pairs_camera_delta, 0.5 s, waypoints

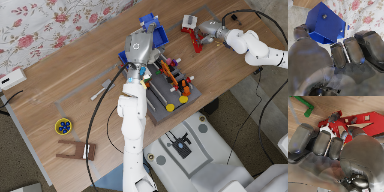R 269 -287 1183, -14 26 96, 15 96 -24, 5, tips -54 -154 231, -53 -165 232, -29 -143 139, -8 -143 134, 11 -149 126. L 45 -207 844, 29 -37 88, -40 -89 -24, 62, tips -72 132 222, -73 209 223, -33 153 124, -12 156 120, 8 161 112. Camera 1205, 0 -24 -97

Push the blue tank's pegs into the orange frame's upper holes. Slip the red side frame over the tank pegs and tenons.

R: position x=-60 y=+21 z=-81 rotation rx=-9.5 ry=-32.5 rz=+0.8 grip=-5 thumb thumb_x=+0 thumb_y=+0 thumb_z=+0 index index_x=+0 index_y=+0 index_z=+0 | L: position x=+81 y=+27 z=+108 rotation rx=-12.4 ry=+9.1 rz=-3.7 grip=-43 thumb thumb_x=+0 thumb_y=+0 thumb_z=+0 middle middle_x=+0 middle_y=+0 middle_z=+0
